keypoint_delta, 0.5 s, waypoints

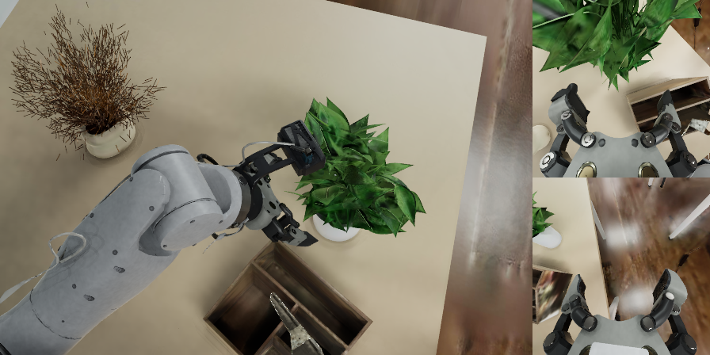R 336 712 31, 38 58 72, 87 3 -48, 121. L 37 731 318, 57 77 31, 47 0 -88, 121. Camera 905, 0 90 44, 100 0 0

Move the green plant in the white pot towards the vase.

L538544520500499501500499501
